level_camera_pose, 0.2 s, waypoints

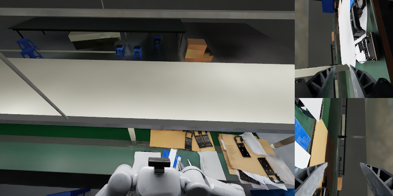R 291 1165 219, -37 7 93, -3 -100 6, 59. L -145 1231 119, 43 22 87, -10 98 -20, 26. Camera 1340, 0 76 65, 100 0 0
R573791305463507593497400506059 L464808280543522587490598480026

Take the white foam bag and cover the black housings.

done
